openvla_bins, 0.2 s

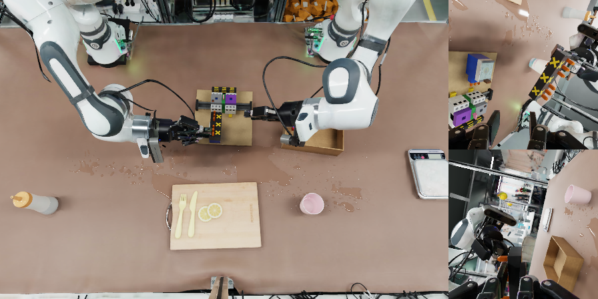R -52 -53 854, 100 5 4, -6 55 83, 16. L 86 -112 864, -81 -6 59, -58 -6 -81, 37. Camera 1056, -1 -34 -94

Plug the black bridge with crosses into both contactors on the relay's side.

146 127 116 141 152 117 0 136 144 107 105 104 152 110
